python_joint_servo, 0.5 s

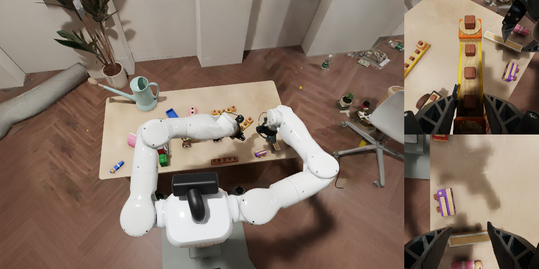R joints 8 -19 -21 -87 6 8 70, 432 -395 151, 8 2 -100, 99 12 8, 45. L joints -21 -97 28 -80 -142 31 26, 432 -221 218, 31 -38 -87, -78 -63 0, 31. Camera -138 -21 1304, 46 -1 -89, -6 -100 -2
right.servo_j([0.134, -0.332, -0.362, -1.526, 0.103, 0.137, 1.216])
right.gripper.move(0.045)
left.servo_j([-0.367, -1.691, 0.483, -1.396, -2.478, 0.547, 0.462])
left.gripper.move(0.031)

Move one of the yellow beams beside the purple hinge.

right.gripper.move(0.046)
left.servo_j([-0.205, -1.790, 0.495, -1.277, -2.369, 0.510, 0.466])
left.gripper.move(0.000)
